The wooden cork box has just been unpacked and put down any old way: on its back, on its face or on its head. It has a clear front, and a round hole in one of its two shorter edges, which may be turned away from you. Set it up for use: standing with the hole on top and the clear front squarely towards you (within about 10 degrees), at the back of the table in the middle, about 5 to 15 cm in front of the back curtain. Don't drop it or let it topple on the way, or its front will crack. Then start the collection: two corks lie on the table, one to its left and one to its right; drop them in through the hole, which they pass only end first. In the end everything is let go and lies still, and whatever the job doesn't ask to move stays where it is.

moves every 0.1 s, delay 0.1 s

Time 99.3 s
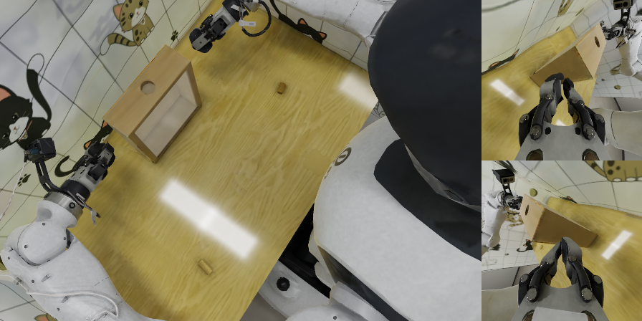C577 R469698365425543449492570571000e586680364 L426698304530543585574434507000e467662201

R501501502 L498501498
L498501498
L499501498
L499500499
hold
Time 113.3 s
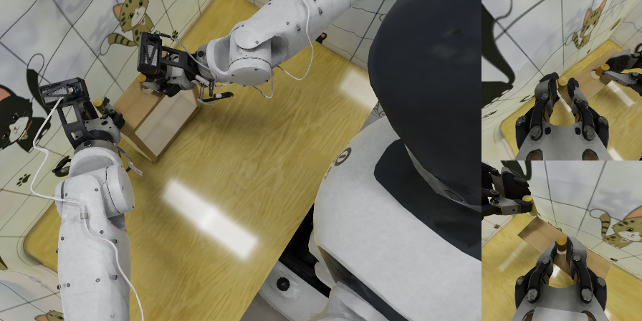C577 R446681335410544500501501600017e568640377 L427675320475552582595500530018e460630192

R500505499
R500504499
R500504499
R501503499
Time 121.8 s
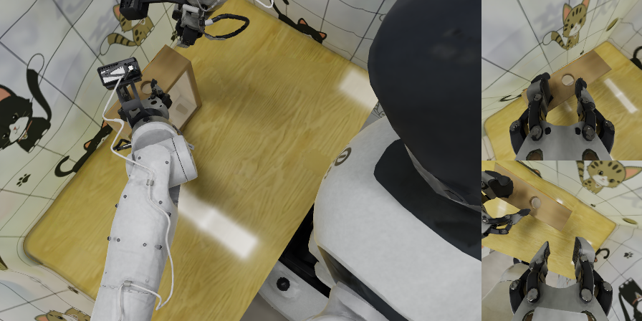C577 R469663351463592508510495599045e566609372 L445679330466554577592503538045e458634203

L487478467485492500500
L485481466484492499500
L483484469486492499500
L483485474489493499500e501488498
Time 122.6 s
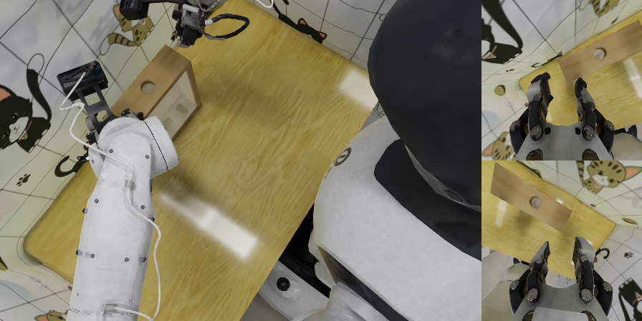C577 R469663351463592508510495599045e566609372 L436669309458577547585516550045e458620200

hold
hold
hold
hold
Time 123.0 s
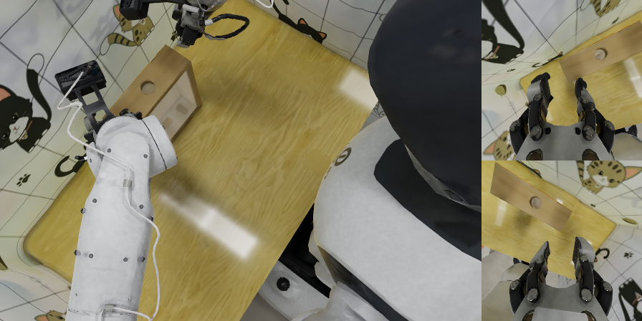C577 R469663351463592508510495599045e566609372 L436669309458577547585516551045e458620200

hold
hold
hold
hold
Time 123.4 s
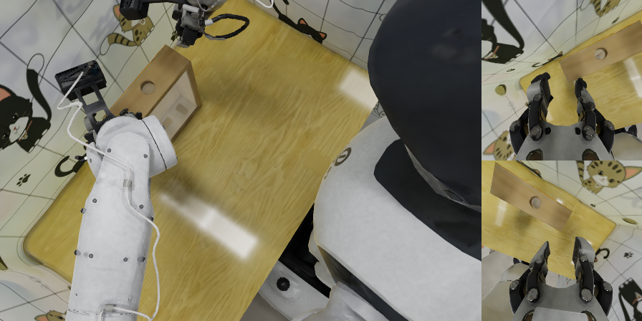C577 R469663351463592508510495599045e566609372 L436669309458577547585516551045e458620200

hold
hold
hold
hold
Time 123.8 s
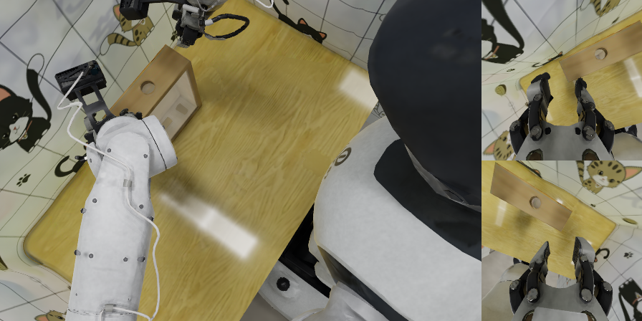C577 R469663351463592508510495599045e566609372 L436669309458577547585516551045e458620200

done
